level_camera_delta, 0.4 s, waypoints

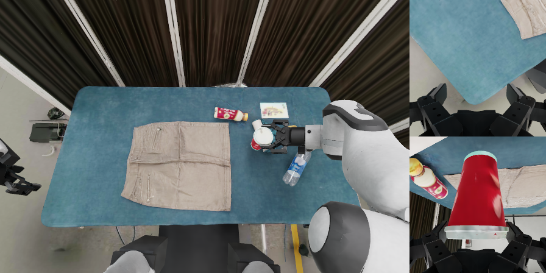R 253 718 270, -87 47 18, -20 1 -98, 80. L -554 607 80, 0 100 0, 80 0 -60, 85. Camera 884, 1 94 35, 100 -2 0

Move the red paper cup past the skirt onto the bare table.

R497488490500501501495 L500500500
